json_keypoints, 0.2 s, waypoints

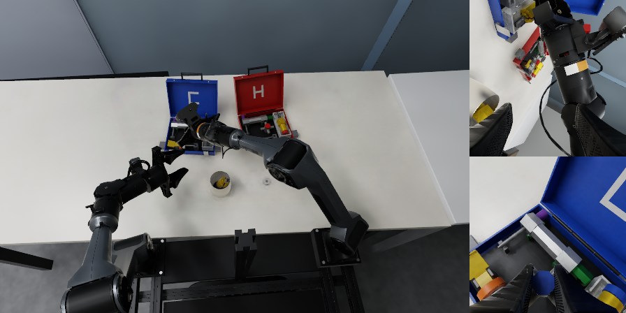R 417 152 68, 54 44 -71, 64 -77 1, 20. L 234 163 173, 65 -68 -34, 49 4 87, 61. Camera -153 26 922, 47 -3 -88, -5 -100 0
{"right": {"points": [351.7, 99.1, 153.6, 403.9, 167.8, 67.8, 429.8, 136.8, 68.2]}, "left": {"points": [156.0, 244.9, 213.5, 253.4, 164.3, 208.3, 214.1, 161.4, 138.1]}}

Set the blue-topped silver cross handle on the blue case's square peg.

{"right": {"points": [354.0, 97.7, 140.0, 409.6, 160.3, 53.1, 426.2, 140.3, 53.2]}, "left": {"points": [155.6, 244.0, 213.8, 253.1, 163.6, 208.1, 213.7, 160.6, 138.4]}}
